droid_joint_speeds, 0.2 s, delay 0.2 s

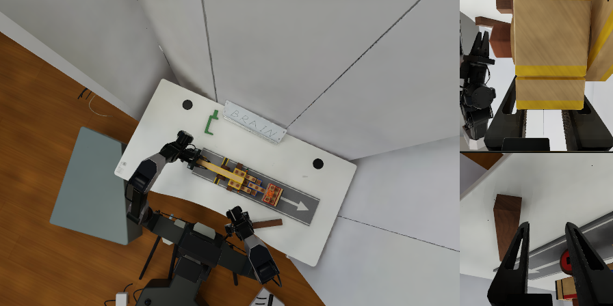R joints 52 107 -45 26 -20 -80, 186 -177 64, 17 -19 -97, 75 66 0, 38. L joints -8 122 -69 16 -59 -107, 355 133 127, 0 -87 -49, 100 0 0, 31. Camera 330 -4 1430, 10 4 -99, 41 -91 0

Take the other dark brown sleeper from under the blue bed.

[0.05, 0.22, -0.55, 0.18, 0.00, -0.63, 0.61, 0.00, 0.00, 0.00, 0.00, 0.00, 0.00, 1.00]
